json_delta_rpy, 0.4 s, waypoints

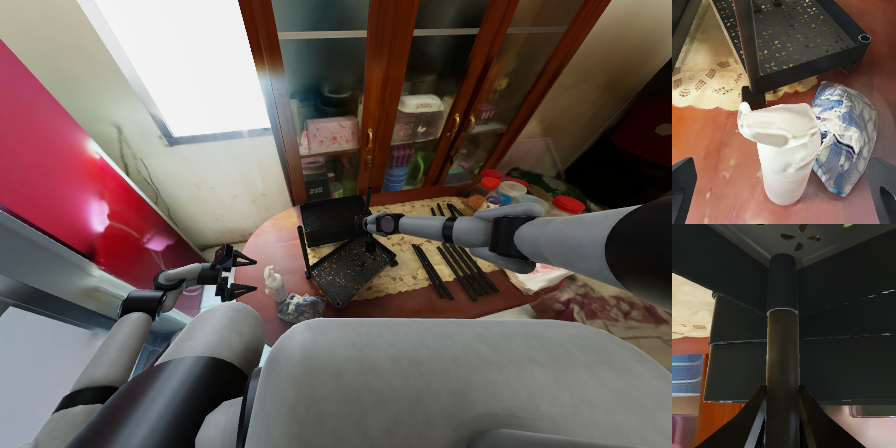R 627 -57 115, 70 5 -71, -7 100 0, 15. L 351 317 173, 26 -83 -50, -95 -30 0, 89. Base. Camera 65 60 691, 70 1 -72, 1 -100 0

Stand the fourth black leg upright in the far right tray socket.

{"right": {"position": {"x": 1.5, "y": 0.8, "z": 0.0}, "rotation": {"roll": 0.1, "pitch": -0.1, "yaw": -0.1}, "grip": 0.00}, "left": {"position": {"x": 0.0, "y": 0.0, "z": -0.2}, "rotation": {"roll": 0.1, "pitch": 0.0, "yaw": -0.1}}}
